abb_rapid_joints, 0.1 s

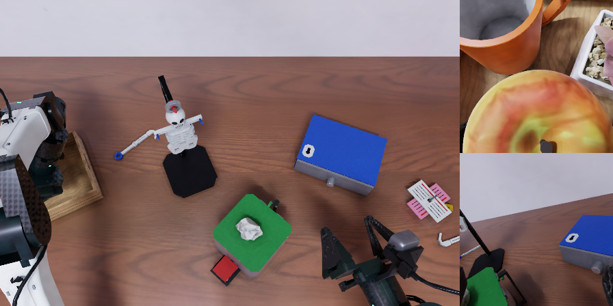R joints -2 2 2 -4 -21 18, 233 -202 185, 94 32 -6, 29 -90 -34, 96. L joints 13 135 102 -67 -34 -107, 369 447 41, -28 53 -80, 88 48 1, 66. Camera 74 -4 803, 44 1 -90, 0 -100 -1
T_ROB_R: MoveAbsJ [-1.6,2.5,2.0,-3.7,-21.0,18.3], vmax, fine, tool0;
T_ROB_R: g_MoveTo 96.2;
T_ROB_L: MoveAbsJ [13.2,134.7,101.6,-67.4,-34.2,-107.4], vmax, fine, tool0;
T_ROB_L: g_MoveTo 65.6;

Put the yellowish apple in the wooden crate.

T_ROB_L: MoveAbsJ [12.9,134.7,101.0,-66.8,-34.6,-107.2], vmax, fine, tool0;
T_ROB_L: g_MoveTo 44.2;
